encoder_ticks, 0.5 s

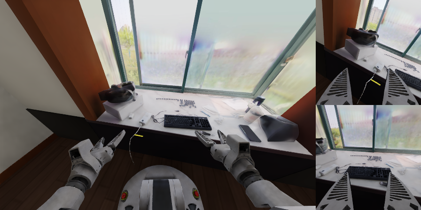R joints -127 3 9 -164 6 -17 5, 345 -267 236, 94 -2 -34, -2 -100 1, 119. L joints 125 -18 -9 -164 -17 24 -12, 342 267 219, 93 2 -37, 14 -94 31, 119. Base. Head 0 39. Camera 46 23 662, 79 -2 -61, -2 -100 0
601,2087,2148,182,2114,1857,2104,119,3467,1844,1949,185,1856,2320,1910,119,0,0,2048,2048,2488

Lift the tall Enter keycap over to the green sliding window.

600,2087,2148,182,2114,1857,2104,119,3468,1844,1949,185,1856,2320,1910,119,14,-6,2079,2048,2488
